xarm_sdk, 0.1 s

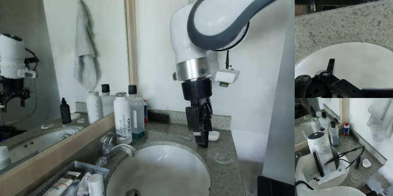R 353 26 180, -23 3 -97, 1 100 3, 87. Camera 264 448 402, 54 -81 -25, -84 -55 -3
arm.set_servo_cartesian([353.0, 26.0, 179.7, 178.2, -13.6, 179.9])
arm.set_gripper_position(845)

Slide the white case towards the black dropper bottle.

arm.set_servo_cartesian([357.0, -18.6, 179.7, 170.7, -9.0, 183.9])
